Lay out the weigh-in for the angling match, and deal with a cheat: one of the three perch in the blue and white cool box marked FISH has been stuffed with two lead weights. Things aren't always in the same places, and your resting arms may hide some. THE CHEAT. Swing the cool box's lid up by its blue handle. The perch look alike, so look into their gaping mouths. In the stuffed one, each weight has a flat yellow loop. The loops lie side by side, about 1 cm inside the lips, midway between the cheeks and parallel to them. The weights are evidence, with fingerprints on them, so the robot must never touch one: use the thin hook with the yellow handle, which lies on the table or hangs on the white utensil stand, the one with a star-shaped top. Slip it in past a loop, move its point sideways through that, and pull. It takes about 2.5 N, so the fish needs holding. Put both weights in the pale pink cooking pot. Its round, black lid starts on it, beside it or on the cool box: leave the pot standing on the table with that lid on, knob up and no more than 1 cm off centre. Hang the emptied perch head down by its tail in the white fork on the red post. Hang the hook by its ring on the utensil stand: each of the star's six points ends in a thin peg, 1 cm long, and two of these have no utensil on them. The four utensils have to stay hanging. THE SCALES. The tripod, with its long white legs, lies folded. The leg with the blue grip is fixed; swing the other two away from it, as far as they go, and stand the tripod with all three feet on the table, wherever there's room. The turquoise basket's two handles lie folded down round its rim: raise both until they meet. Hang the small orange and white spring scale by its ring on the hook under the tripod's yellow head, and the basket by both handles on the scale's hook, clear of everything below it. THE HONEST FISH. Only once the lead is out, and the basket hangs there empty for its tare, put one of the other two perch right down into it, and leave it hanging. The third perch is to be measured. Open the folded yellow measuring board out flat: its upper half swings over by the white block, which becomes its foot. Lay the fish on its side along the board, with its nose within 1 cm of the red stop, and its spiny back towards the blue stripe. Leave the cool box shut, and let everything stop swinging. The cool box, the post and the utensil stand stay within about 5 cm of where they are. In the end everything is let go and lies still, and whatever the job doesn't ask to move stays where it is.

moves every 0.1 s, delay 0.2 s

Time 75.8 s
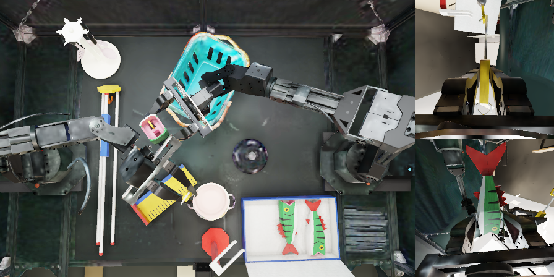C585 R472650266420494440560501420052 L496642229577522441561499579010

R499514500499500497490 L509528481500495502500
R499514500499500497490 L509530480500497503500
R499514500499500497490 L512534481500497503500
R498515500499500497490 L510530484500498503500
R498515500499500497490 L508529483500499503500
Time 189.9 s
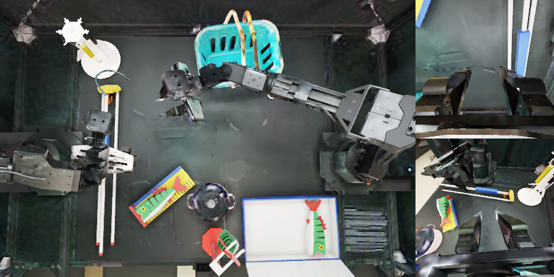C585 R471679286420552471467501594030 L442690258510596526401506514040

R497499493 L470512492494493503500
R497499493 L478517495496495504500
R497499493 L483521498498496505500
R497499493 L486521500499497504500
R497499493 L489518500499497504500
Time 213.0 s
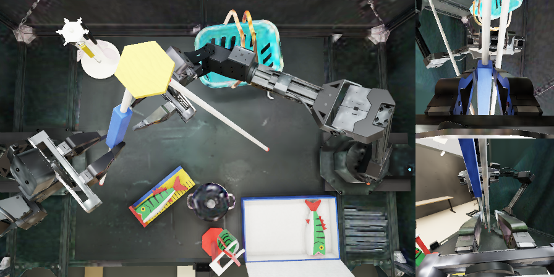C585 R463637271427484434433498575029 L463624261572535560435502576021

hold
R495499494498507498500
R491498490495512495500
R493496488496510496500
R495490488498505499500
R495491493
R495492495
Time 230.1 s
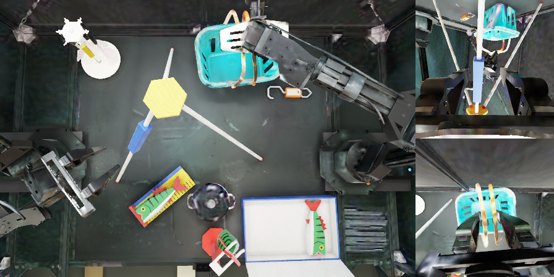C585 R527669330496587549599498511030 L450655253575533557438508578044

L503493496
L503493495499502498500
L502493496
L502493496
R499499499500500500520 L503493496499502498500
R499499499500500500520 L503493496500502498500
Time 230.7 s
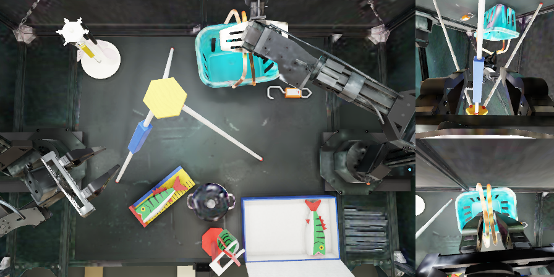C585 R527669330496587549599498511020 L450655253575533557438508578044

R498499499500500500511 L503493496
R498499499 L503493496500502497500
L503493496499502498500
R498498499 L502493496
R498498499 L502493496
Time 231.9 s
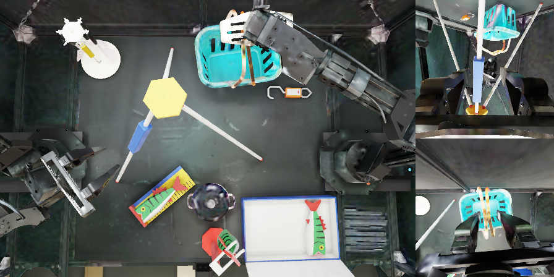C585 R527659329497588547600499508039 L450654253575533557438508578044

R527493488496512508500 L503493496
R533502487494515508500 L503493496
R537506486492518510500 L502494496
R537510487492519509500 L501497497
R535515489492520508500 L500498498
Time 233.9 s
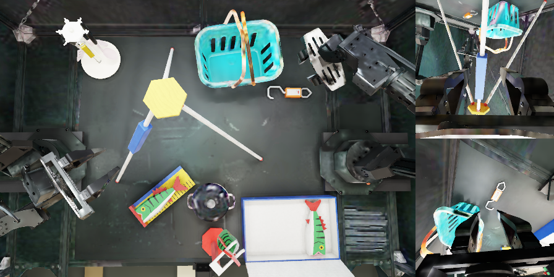C585 R572687313497599510541511409039 L450653252577532556439509579044

R512539488492520505500
R508537487492518505500
R506531488493515504500
R504526490494512503500
R502523491495510502500
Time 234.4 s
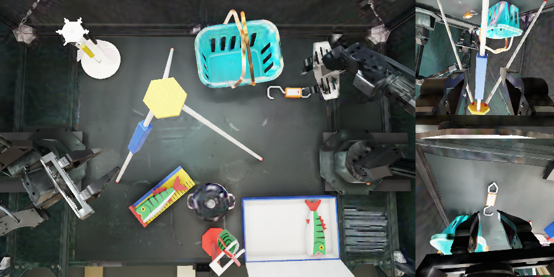C585 R575700309490599504514505401039 L450653252577532555439509579044

R501521491495508502500
R502518491495506502500
R503516491495505501500
R503515492496506501500
R503515492496505500500
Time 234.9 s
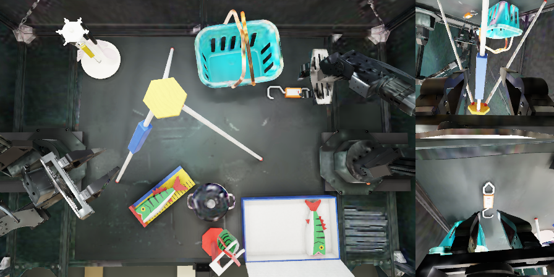C585 R574705307486599501505502400039 L450653252577532555439509579044

R503516492496506500500
R503514493496505500500
R504510493497503500500
R505508494497502499500
R505507494497501499500
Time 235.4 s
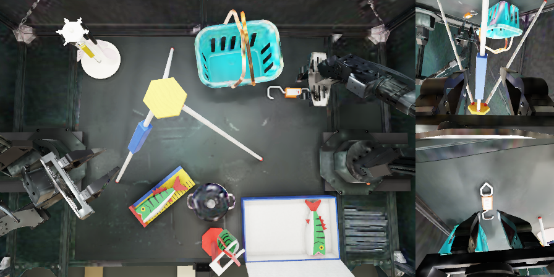C585 R573708307484599501500501400039 L450653252577532555439509579044

R505507494497501499500
R505507494497501499500
R505506495497502499500
R505507495497501499500
R505507494497501499500
R505506494497501499500
R505506495497502499500
R505506495498501499500
R505506495
R505506495497501499500
R505506495497502499500
R503504497498501499500
R501501499500500500500
hold
R501501499
R502512500498501499500
R502521501
R502523501497501500500
R502522499497501500507
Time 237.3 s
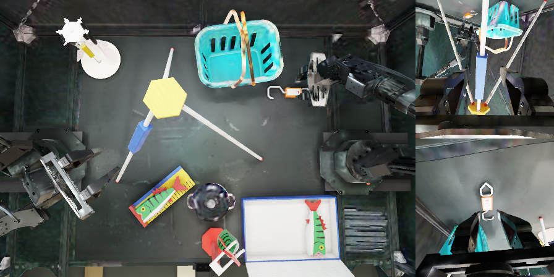C585 R573711307484599501499501400039 L450653252577532555439509579044

R503521496497502499507
R503519496498502499505
R504517494497501499500
R504516493497501499500
R504514493497501499500
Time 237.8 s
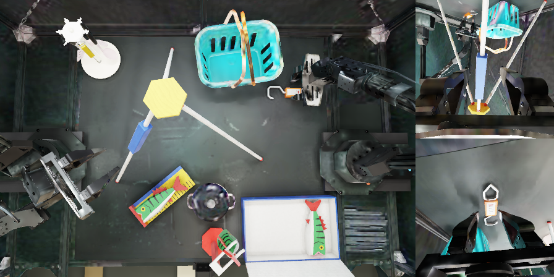C585 R572716309483598501499501400046 L450653252577532555439509579044

R503513493
R503514493
R504513492497500498500
R504510492
R504508491
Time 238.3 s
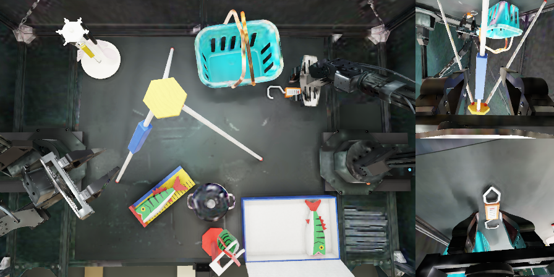C585 R572720309483598500498500400047 L450653252577532555439509579044

R503506492
R504506491
R504506492
R504506492
R504506492
R504506492
R504506492
R504506492
R504506492
R503505493
R501503496
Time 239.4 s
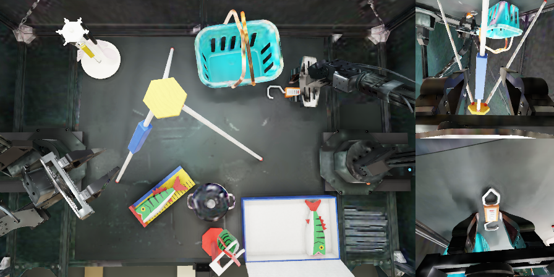C585 R572721308483599499498499400047 L450653252577532555439509579044

R500501498
R501501498
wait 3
R500500499500500500468
R500500499500500500468
R500500499500500500480
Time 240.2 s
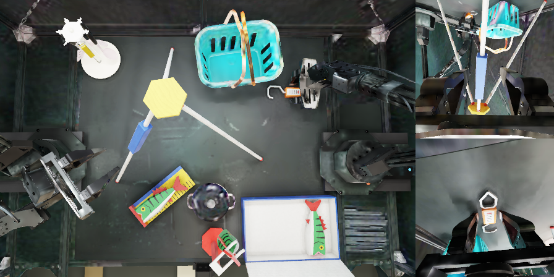C585 R573722307484599498498498400035 L450653252577532555439509579044

R500500499500500500486
R500500500500500500486
R499500500500500500486
R506479492
R513458483502500500490
R509452471507494500490
R502458463511489499490
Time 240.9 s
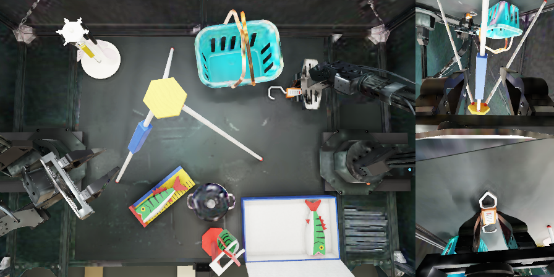C585 R574716305484599498499498400030 L450653252577532555439509579044

R497469464513484498490
R496475470514483497490
R497479482515483497490
R496480488515483496490
R494479495515483496490
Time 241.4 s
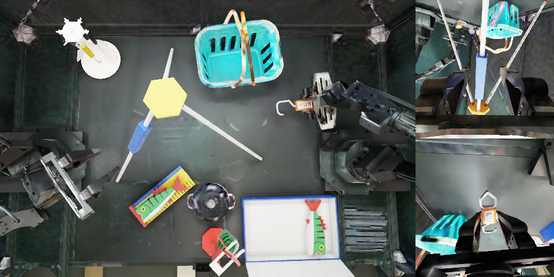C585 R574702291485598514520517404030 L450653252577532555439509579044

R492478499515483496490
R489477504516484496490
R485474508517484497490
R480471511517483498490
R477469513517484498490
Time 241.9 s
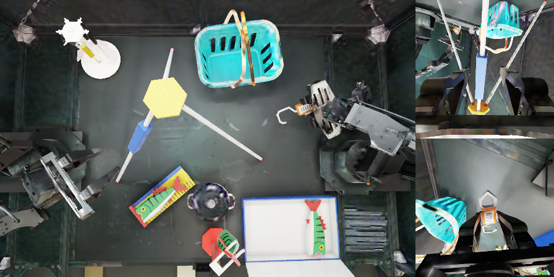C585 R571693290485593532545536418029 L450653252577532555439509579044

R474468514517484498490
R472468513517484497490
R469468513517484497490
R466467513518484497490
R464468512518484497490
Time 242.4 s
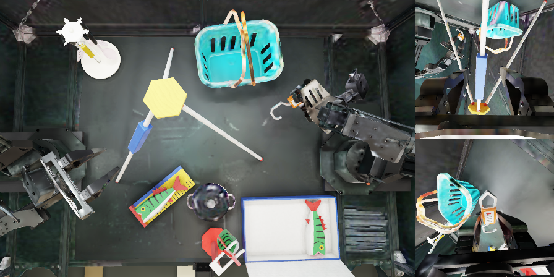C585 R561682294478584549564550442029 L450653252577532555439509579044

R462467511518484497490
R461468510518484497490
R460468510519484497490
R459470509519484497490
R458470508519484496490
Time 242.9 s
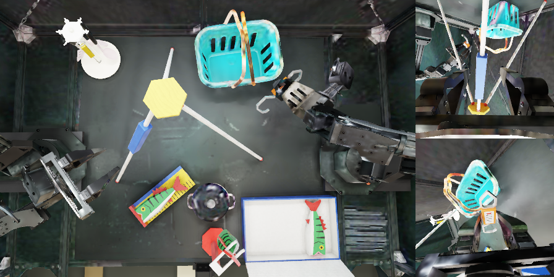C585 R547671298469572562577557473029 L450653252577532555439509579044

R459472508519485496490
R459473509519486496490
R460475510520487495490
R461476510521487494490
R464478512521488494490
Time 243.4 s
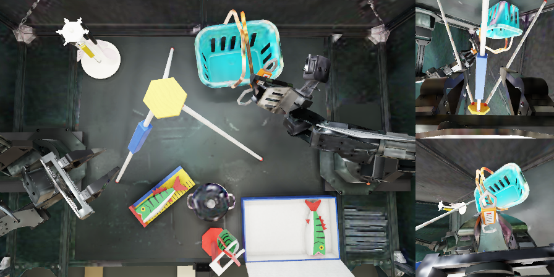C585 R530662301459557571584554505030 L450653252577532555439509579044

R466480514521489493490
R469483517521490492490
R472485520521492492490
R477487526521494491490
R482488531521495490490
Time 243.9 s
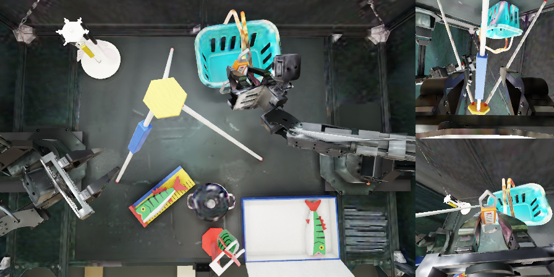C585 R517657306452541578586538534030 L450653252577532555439509579044

R488490534520497490490
R491491533518498492490
R493491528515499494490
R496491523512499495490
R499491520509500497490
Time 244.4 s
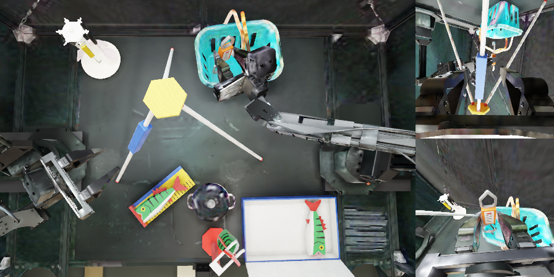C585 R511658316451528583587515546030 L450653252577532555439509579044

R500491519507501498490
R500491516506501498490
R500491515506501499490
R500491514506501499490
R500491514506501499490
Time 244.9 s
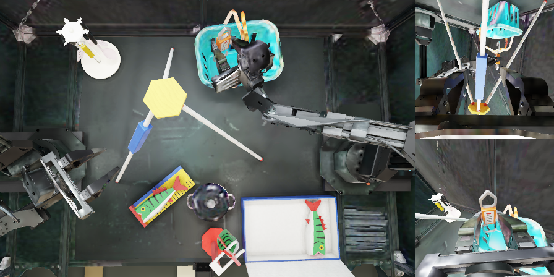C585 R511658323452523585587503549030 L450653252577532555439509579044

R501490514506501500490
R501489511504501501490
R501490509503501502490
R500490507502501502490
R500490506
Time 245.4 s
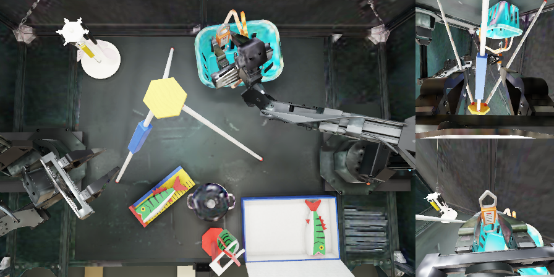C585 R511659325452520585587498549030 L450653252577532555439509579044

R501490506
R501490506501502502490
R501490506502502502490
R501489506502501502490
R500489505502501502490
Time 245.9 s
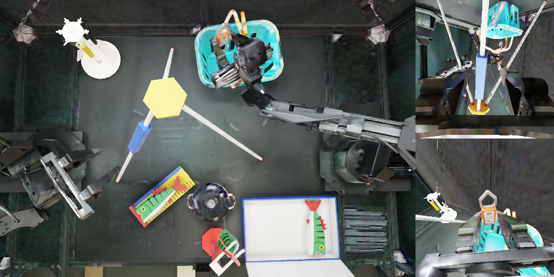C585 R511659325452520586587498549030 L450653252577532555439509579044

R500490505502501502490
R501490505501501503490
R501490505501501502490
R501490506501501502490
R501489506502502502490
R501489506502502503490
R501489506502502503490
R500489505502501503490
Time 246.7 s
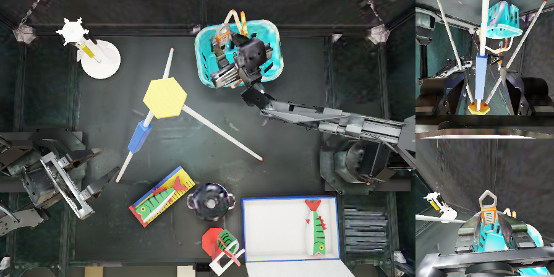C585 R511659326452520586587497549030 L450653252577532555439509579044

R500489505502501502490
R501489505
R501489505
R500494503501500501490
R499498501500500501490
R500498501
R500497502
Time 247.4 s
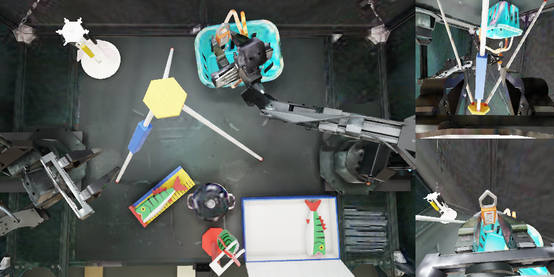C585 R510659325452521585587498549030 L450653252577532555439509579044

R501496502
R503494504500502501490
R506493505500503501490
R506491505500503501490
R507489507500504501490
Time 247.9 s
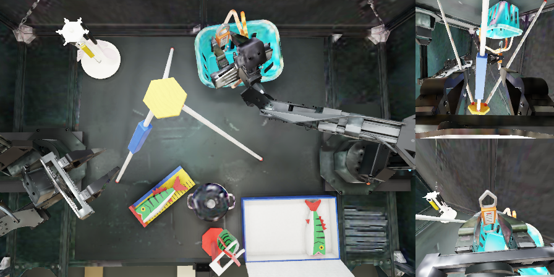C585 R511660326453522586587497549030 L450653252577532555439509579044

R508487508501504502490
R508484507501504503490
R507483507501504503490
R505483507502503503490
R503483506502502504490
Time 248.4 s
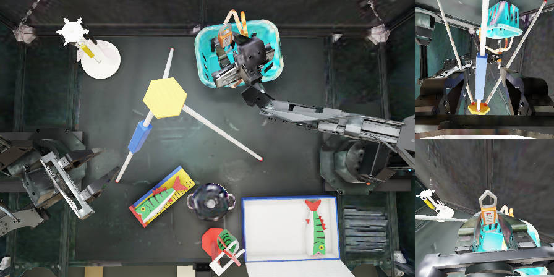C585 R513661326457525587589496546030 L450653252577532555439509579044

R503482506502501504490
R503482506502501504490
R503483505502501503490
R502483505503502503490
R502483505503502504490
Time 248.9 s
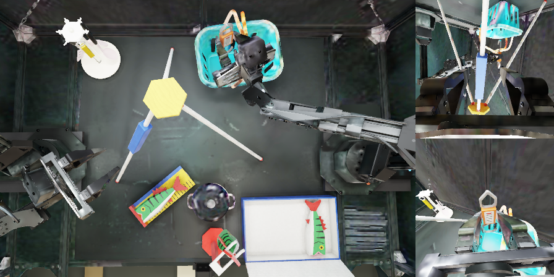C585 R513661326457525587589496545030 L450653252577532555439509579044

R502483505502501504490
R502484505502501503490
R501484504502501503490
R502484504502501504490
R502484504502501504490
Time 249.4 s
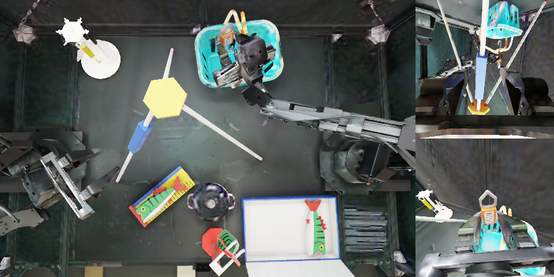C585 R513661326457525587589496545030 L450653252577532555439509579044

R502483505502501504490
R502483505502501504490
R502483505502501504490
R502483505502501504490
R502483505502501504490
R503480506502501504490
R504477507503501504490
R506474508503501504490
R506473509503502504490
R506476508502502504490
R505479506502501504490
R511482506502501504490
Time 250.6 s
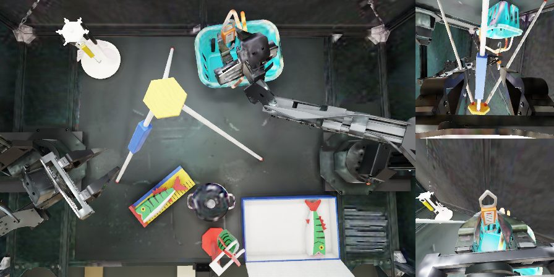C585 R514658327457524587589496545030 L450653252577532555439509579044

R515483506502501504490
R520485507502502503490
R520487506502501503490
R515488505502501502490
R514489505502501502490
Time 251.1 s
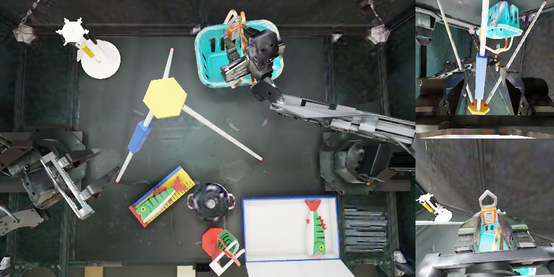C585 R519656328456523587589497545030 L450653252577532555439509579044

R513489504502501502490
R513489505502501503490
R512489505501502503490
R511488506501502502490
R510488505502501502490
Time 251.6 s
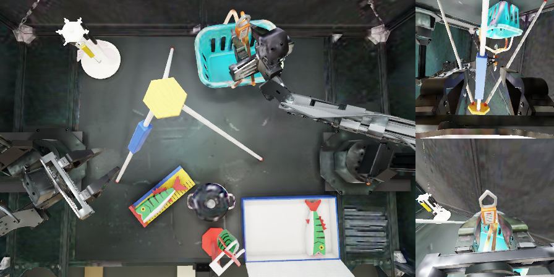C585 R523656329456523587589497546030 L450653252577532555439509579044

R509489505
R509489505502501502490
R507490505501502503490
R506490505501502503490
R505490504501502502490
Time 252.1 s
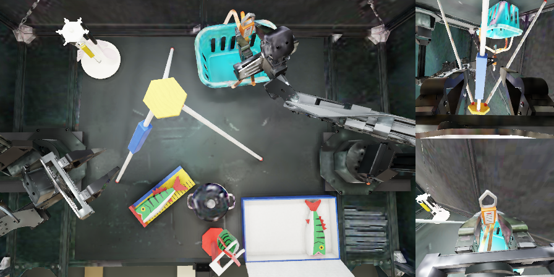C585 R525655329456523587589497546030 L450653252577532555439509579044

R505490504501502502490
R505490504502501502490
R505489504502501502490
R504489504502501502490
R504489504502501503490
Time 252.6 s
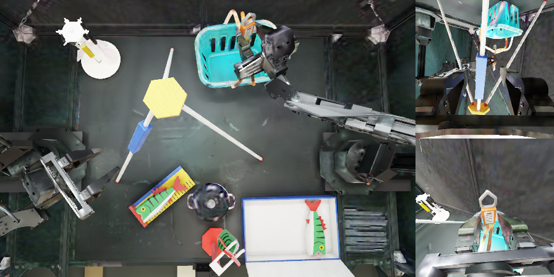C585 R525656329456523587589497546030 L450653252577532555439509579044

R504490504502501502490
R504490504
R504490504501502502490
R505491504
R504490504501501502490
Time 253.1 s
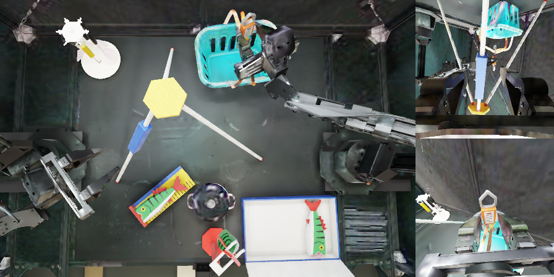C585 R525656329456523587589497546030 L450653252577532555439509579044

R504490504502501502490
R504489504502501502490
R504489505502502502490
R505490505502502502490
R505485505502502502490
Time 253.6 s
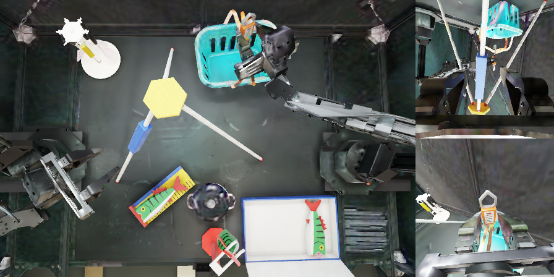C585 R525656329456523587589497546030 L450653252577532555439509579044

R504481504
R504476504502501503490
R503473504502501503490
R503471505502501503490
R503472505502502504490
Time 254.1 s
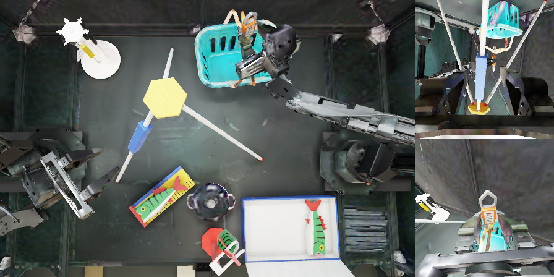C585 R525653329456524587589496546030 L450653252577532555439509579044

R503468505501502504490
R503463505502501504490
R503459504502501504490
R503456505502502504490
R503464504502502505490
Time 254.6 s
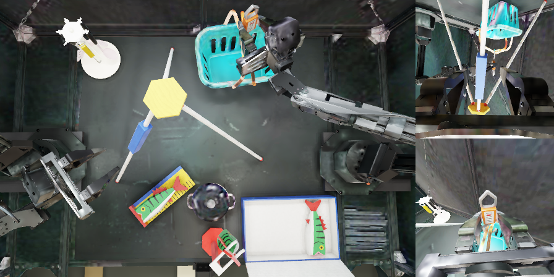C585 R525646329457524587589496546030 L450653252577532555439509579044

R504473504502501505490
R504479503502501504490
R504480504503501504490
R504481504503501504490
R503480504503501504490
